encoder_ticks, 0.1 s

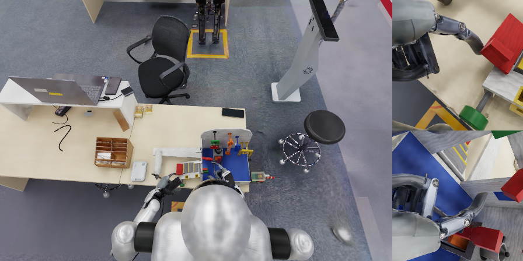R joints 1 9 21 -75 11 4 -22, 346 -12 169, 7 100 -1, 100 -7 0, 70, tips 52 101 119, 45 190 111, 15 109 55, -1 115 59, -24 114 57. L joints 10 17 -21 -92 -24 0 9, 304 184 48, 10 -68 -73, -96 -25 10, 81, tips 48 -102 112, 48 -185 125, 17 -105 64, 1 -110 63, -23 -110 63. Camera -19 39 1316, 47 3 -88, 4 -100 -1
2057,2149,2292,1200,2172,2093,1796,70,52,101,119,45,190,111,15,109,55,-1,115,59,-24,114,57,2167,2240,1808,999,1779,2047,2149,81,48,-102,112,48,-185,125,17,-105,64,1,-110,63,-23,-110,63

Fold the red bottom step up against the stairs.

2057,2149,2292,1200,2172,2093,1797,77,52,101,119,45,189,112,15,109,55,-1,115,59,-24,114,57,2174,2235,1806,964,1779,2047,2161,85,48,-102,112,48,-185,125,17,-105,64,1,-110,63,-23,-110,63
